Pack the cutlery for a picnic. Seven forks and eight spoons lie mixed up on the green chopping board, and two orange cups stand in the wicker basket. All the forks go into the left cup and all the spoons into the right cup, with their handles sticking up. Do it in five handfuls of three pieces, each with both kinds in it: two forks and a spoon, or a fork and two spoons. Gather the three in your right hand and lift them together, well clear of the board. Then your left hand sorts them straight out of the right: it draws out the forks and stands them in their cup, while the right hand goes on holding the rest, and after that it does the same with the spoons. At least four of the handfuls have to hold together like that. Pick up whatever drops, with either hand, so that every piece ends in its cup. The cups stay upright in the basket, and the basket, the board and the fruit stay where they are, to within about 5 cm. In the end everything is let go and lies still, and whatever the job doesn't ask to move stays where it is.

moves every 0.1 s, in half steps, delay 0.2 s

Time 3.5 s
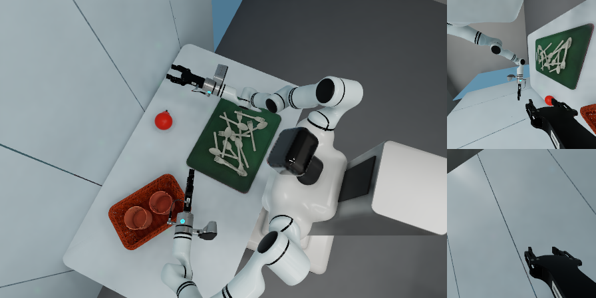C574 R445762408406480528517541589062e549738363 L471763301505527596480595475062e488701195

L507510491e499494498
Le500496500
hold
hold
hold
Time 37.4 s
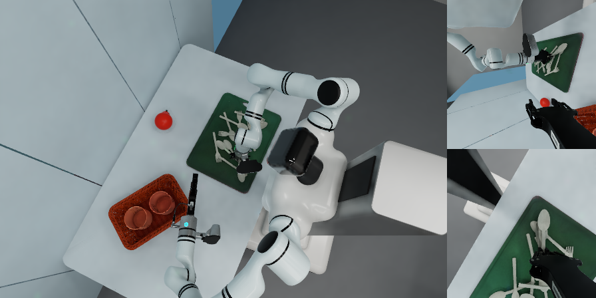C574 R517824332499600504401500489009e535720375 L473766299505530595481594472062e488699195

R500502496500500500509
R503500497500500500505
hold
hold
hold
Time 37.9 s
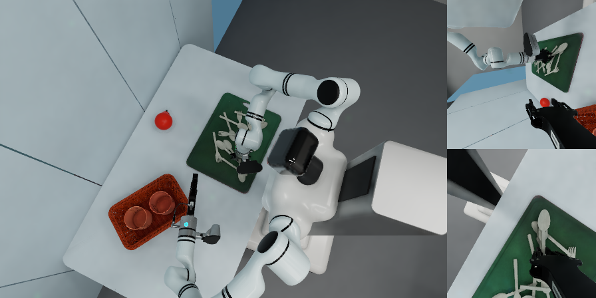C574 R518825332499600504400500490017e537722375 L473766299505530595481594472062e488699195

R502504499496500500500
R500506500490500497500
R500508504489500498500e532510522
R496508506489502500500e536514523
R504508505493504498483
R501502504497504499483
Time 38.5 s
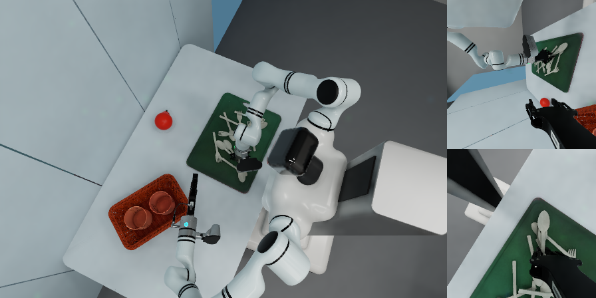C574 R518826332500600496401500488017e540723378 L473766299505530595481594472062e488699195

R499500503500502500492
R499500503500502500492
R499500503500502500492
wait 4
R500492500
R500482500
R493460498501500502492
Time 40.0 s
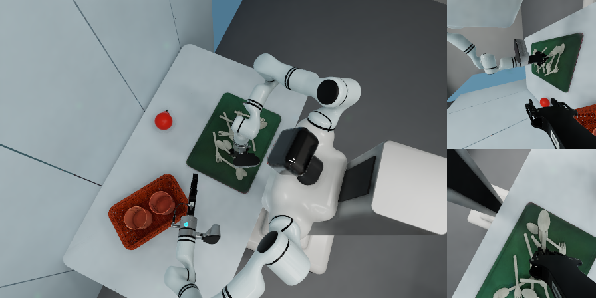C574 R514812333501600495400501499009e539718382 L473766299505530595481594472062e488699195

R469440508503516501492 Le510506492
R466436506503516501492
R467436508504516499492
R467436508502516499492
R465438509503518501492
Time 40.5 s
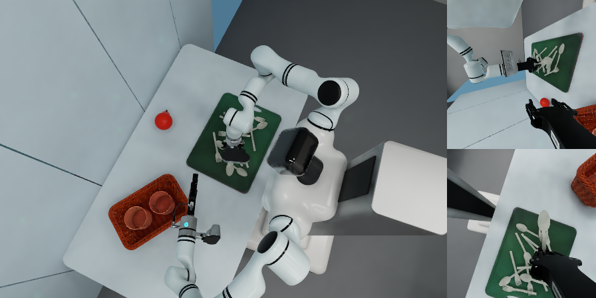C574 R507797334501600497401501514009e534710382 L473766299505530595481594472062e489700194

R466438511504518500492
R465436509503518501492
R465436509503518501492
R466436511504518500492
R465436509504518500492
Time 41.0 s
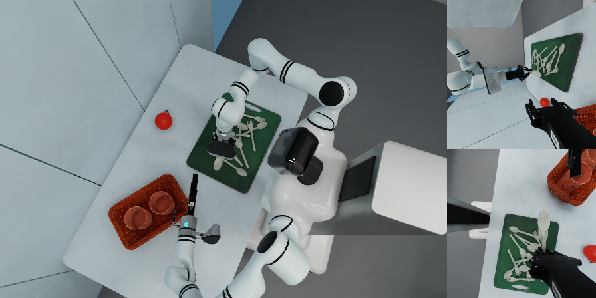C574 R498781336500600498405501532009e528701381 L473766299505530595481594472062e489700194

R471448507503514501492
R478460504503510501492
R482466504502508499492
R490480502500550500492
R496494501500594500492
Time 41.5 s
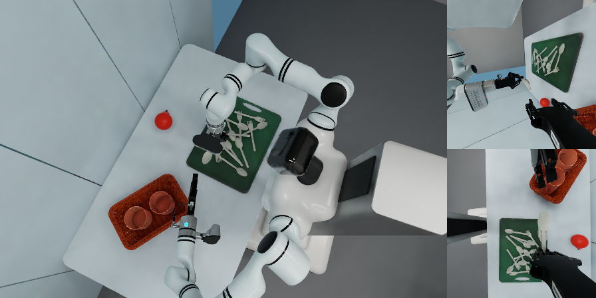C574 R492768337500600500410500544009e525693378 L473766299505530595481594472062e489700194

R501500502500602500492
R502502499500602500492
R502502499502602499492
R501502497502602499492
R499500498500602500492 L502500510502500499466
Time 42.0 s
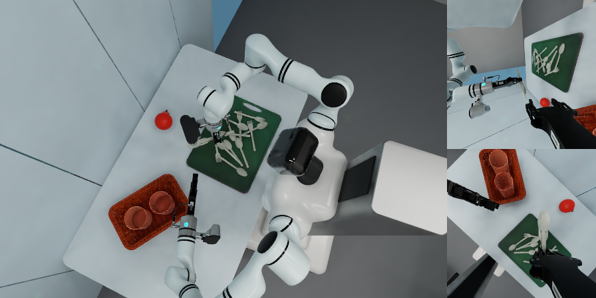C574 R491768338500600500488500599009e524694377 L473766299505530595481594472062e489701194

R501500497500602500492 L504500518505500496466
R503502501500602500492 L506498534512500491478
R502502499500602500492 L510496550517500489494
R502502499499598498492 L515494556521500488500
R501502497499584498492 L513494553518500487500
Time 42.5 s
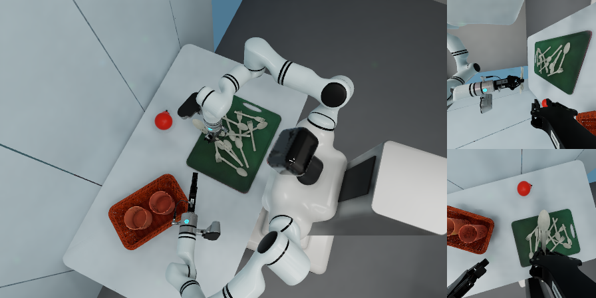C574 R491767338499600500579500562009e524696376 L474766305506523597486597478029e489706197

R502502499500560500492e501498502 L511494541514500491500
R502502499500550500492e501496504 L508494533512502493500
R500500500500548500492 L506496528511502494500
R500500500500542500492 L507496525509500495500
R502500499500534500492 L506496521507500495500
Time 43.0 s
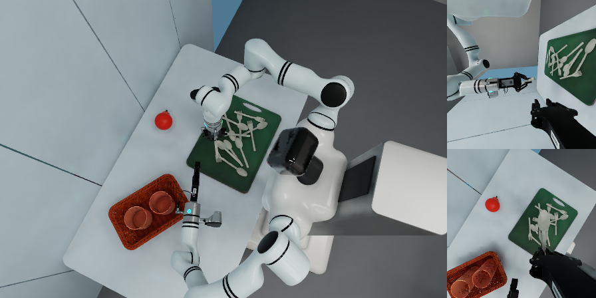C574 R491767338500600500600500503009e524697376 L476766314507510599494599490029e489716204

R502500499500526500492 L502498516507500497500
R501500497500518500492 L500496513
R500502500500534500492 L502496512504502499500
R500502500500552500492 L502496512504500499500
R502502499500554500492 L503496514505500496500
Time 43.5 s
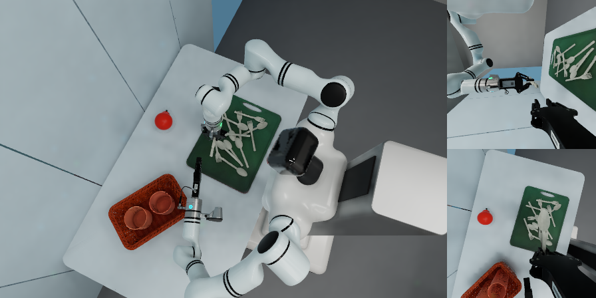C574 R491767338500600500596500472009e524698376 L477766318508505600497600495029e490721208

R501500497500546500492e498496501 L502498512
R501500497500520500492e498492501 L500498506
L501496502
L501498502
L499498503
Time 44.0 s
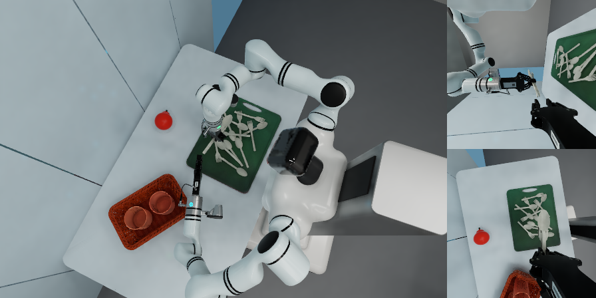C574 R491768338500600500582500443009e524698376 L477766320508503600499600497029e490722210

hold
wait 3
L504500505499500503500
L506498511497500503500
L511498517494502502500
L510500520495500504500
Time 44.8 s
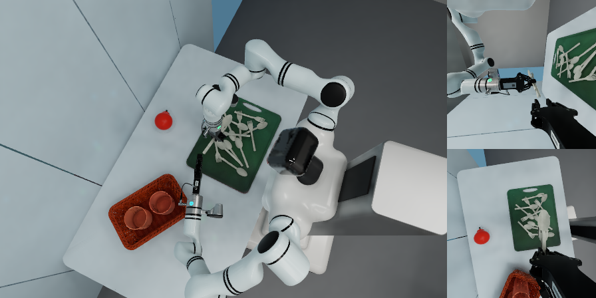C574 R491767338500600500583500444009e524698376 L478765321508504600498600496029e489722210

L509498518497500503500
L507500514
L507500512
L507498512
L507498512
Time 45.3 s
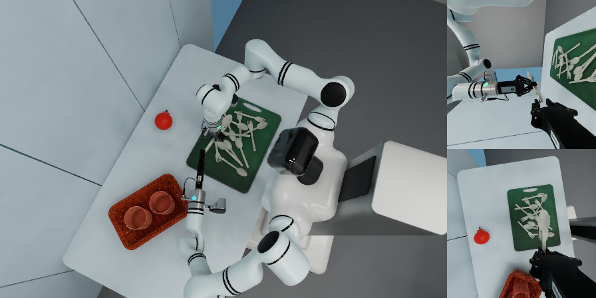C574 R491767338500600500583500444009e524698376 L481766325508507599496600493029e489721210

L506498511
L508498510
L506498511
L505498507
L501498504500500500472
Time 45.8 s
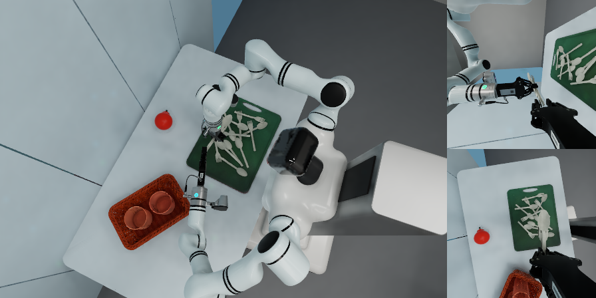C574 R491767338500600500583500444009e524698376 L482766328508507599496600493029e489722210

L501498502500500500472
L501498502500500500484
L499506498
L499506498
L499506498
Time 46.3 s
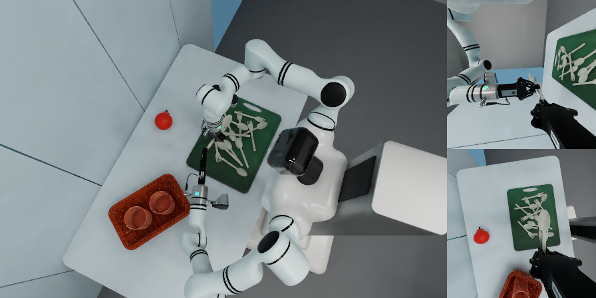C574 R492768338500600500583500444009e524698376 L483765329508506599496600494003e489722211

L499506498
L499506498
L499506498
L499504498
L499504498
L499504498
L499504498
L499504498
L499504498
L499504498
L499504498
L499504498
L499504498
R500500500502500499507 L499504498
L499504498
L499504498
L499504498
L499504498
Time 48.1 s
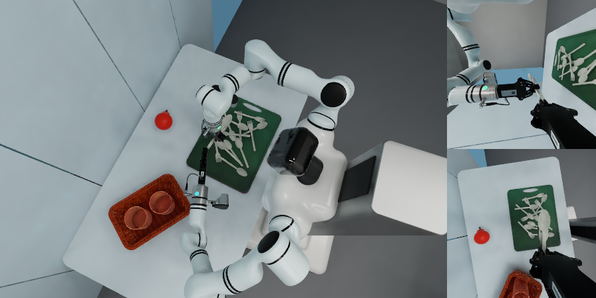C574 R492767338500600500583500444009e524698376 L483765329508506599496600494003e489722211

L499504498
L500506500
R500500500500500500508 L501510502
L503514503
L504522505
L506524504
L505512507
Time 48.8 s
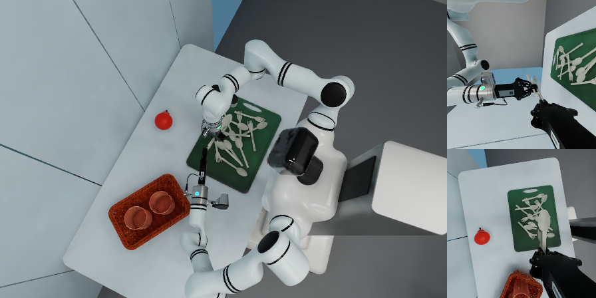C574 R492768338500600501583501444009e524698376 L482770328508510599495599491003e490724212

L503512503504502500498
L495504491500502504498
L487494482497504510498
R502500499498500501490 L475488467492504514498
L470484460489504517498
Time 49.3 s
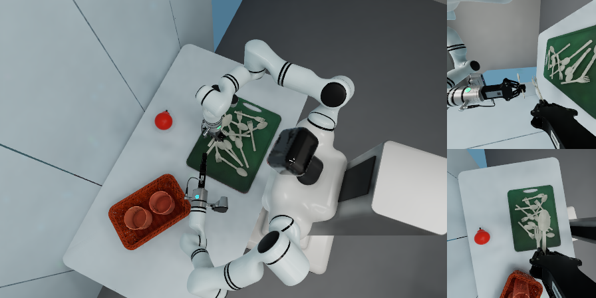C574 R491767338500600501583500444009e524698376 L480777325508514599491599487003e490723212

R501502502500500500492e500490504 L462474456488504519498
R500502500500500500492e499490503 L460466457486504520498
R498498501500502500492 L460454462483504523498
L459444464482506526498
L470452477489504517498
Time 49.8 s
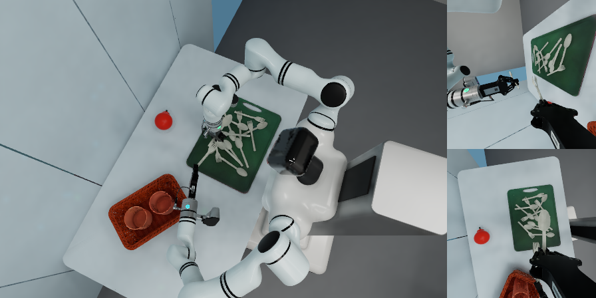C574 R491767338500600500582500443009e524697377 L471774312506531595473592472003e485709204

L471454479489504517498
L469448475486506520498
L471452481487504518498
L473454478487504518498
L470450473484506521498
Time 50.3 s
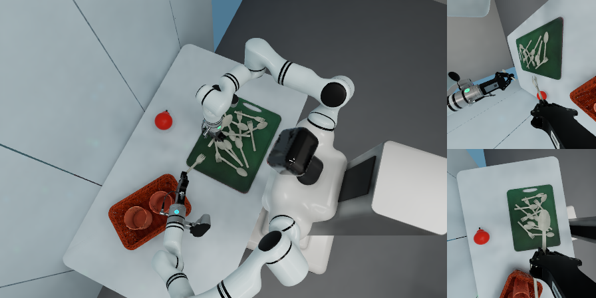C574 R492768338500600500582500443009e524697377 L461765304501546589457580459003e482689199

L473456480489506517498
L476462481491506516498
L472464472487506518498
L465470468487506516498
L465482470490506514498
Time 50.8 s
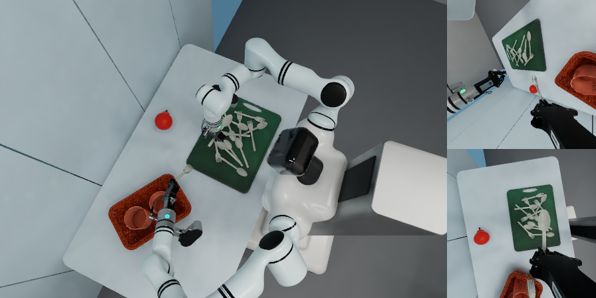C574 R492768338500600500582500443009e524697377 L451757294494558581443565449003e483675198

L468488471492506512498e506488498
L470490473491504510498
L470490471492504512498
L470490471493506511498
L468490471493506509498
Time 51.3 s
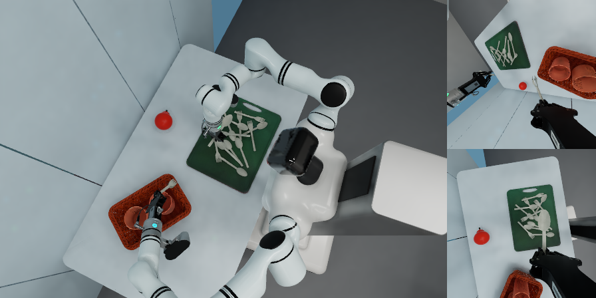C574 R492768338500600500582500443009e524697377 L440756283487567574435550443003e485668199

L470492473491506510498
L472490476492506512498
L469492475493504509498
L469492473493504509498
L469494475492506512498e499508498
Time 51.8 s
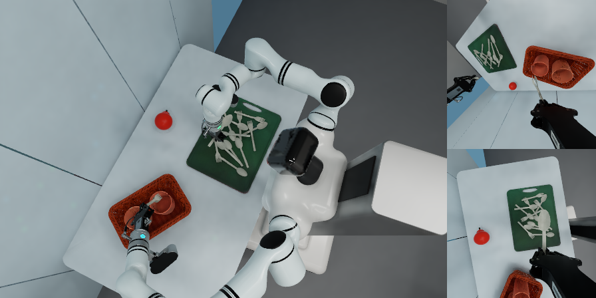C574 R492768338500600500582500443009e524697377 L428756272481572566429536440003e485666199

L472494476491506510498e499510496
L472498472493504509498
L474498476493506509498
L478498481494504507498
L489498493497504503498
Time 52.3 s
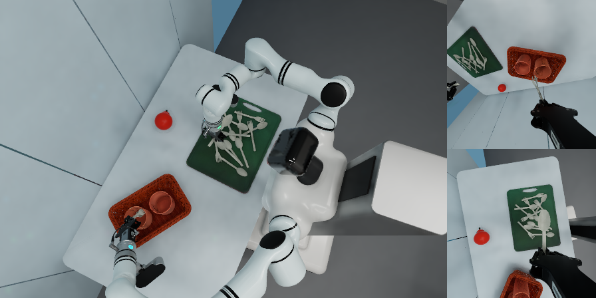C574 R492768338500600500582500443009e524697377 L417755261472576559424520438003e485667199

L494498500499506503498
L494498502499506503498
L497496503498504501498
L500496506
L501496508502504499498
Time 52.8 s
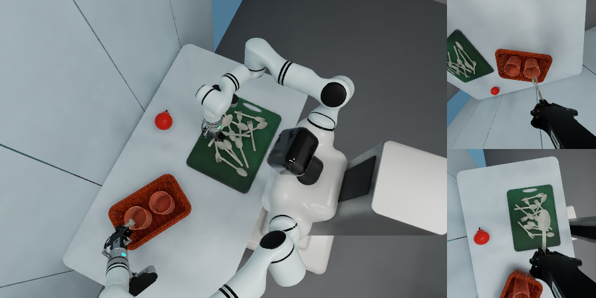C574 R492768338500600500582500443009e524697377 L411755255469578555422512438003e484668199

L505500513
L507500512502504499498
L506498511500504500498
L504496509
L504496509502502499498
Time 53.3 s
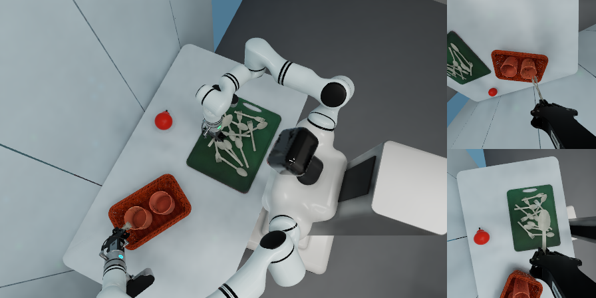C574 R492768338500600500582500443009e524697377 L409755253468578554422510439003e484668200

L507498514
L511498517
L512498515
L512498515
L512498515
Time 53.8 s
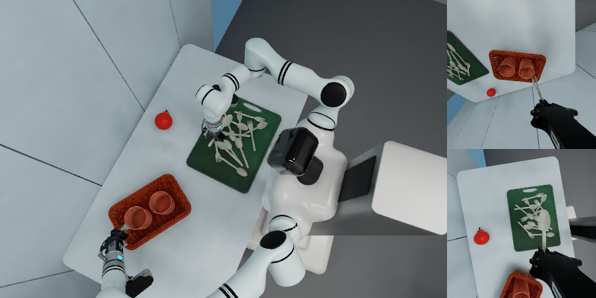C574 R492768338500600500582500443009e524697377 L408755253466578553422508438003e484668200

L512500515
L507498514
L506498511
L503498507
hold
hold
